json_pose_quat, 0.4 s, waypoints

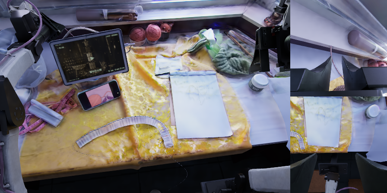R 275 -373 311, 50 1 -86, -1 -100 -2, 87. L 709 267 126, 94 -21 -28, 1 -79 62, 23. Camera 1 0 711, 49 -8 -87, -13 -99 2
{"right": {"position": [0.275, -0.373, 0.311], "rotation": [0.007, -0.966, 0.008, -0.260], "gripper": 0.087}, "left": {"position": [0.709, 0.267, 0.126], "rotation": [0.266, 0.776, 0.191, 0.538], "gripper": 0.023}}

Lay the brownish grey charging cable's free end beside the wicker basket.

{"left": {"position": [0.714, 0.271, 0.102], "rotation": [0.258, 0.780, 0.213, 0.529], "gripper": 0.022}}
